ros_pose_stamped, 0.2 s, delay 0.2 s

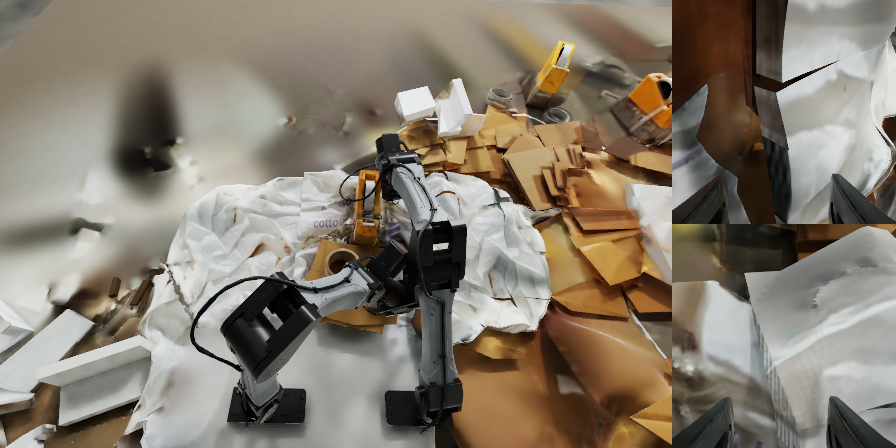R 547 -169 123, 40 -38 -84, -7 -92 39, 47. L 216 -167 99, -1 -70 -72, 1 -72 70, 50. Camera -93 41 916, 55 -1 -83, 2 -100 2
right_pose: {position: {x: 0.5475, y: -0.1690, z: 0.1231}, orientation: {x: 0.958, y: 0.008, z: 0.205, w: 0.200}}
right_gripper: {position: 0.0466}
left_pose: {position: {x: 0.2162, y: -0.1668, z: 0.0991}, orientation: {x: 0.927, y: 0.000, z: -0.008, w: 0.376}}
left_gripper: {position: 0.0496}

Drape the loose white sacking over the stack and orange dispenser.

right_pose: {position: {x: 0.5470, y: -0.1766, z: 0.1123}, orientation: {x: 0.954, y: 0.020, z: 0.201, w: 0.221}}
right_gripper: {position: 0.0461}
left_pose: {position: {x: 0.2176, y: -0.1730, z: 0.0961}, orientation: {x: 0.926, y: 0.003, z: -0.007, w: 0.378}}
left_gripper: {position: 0.0497}
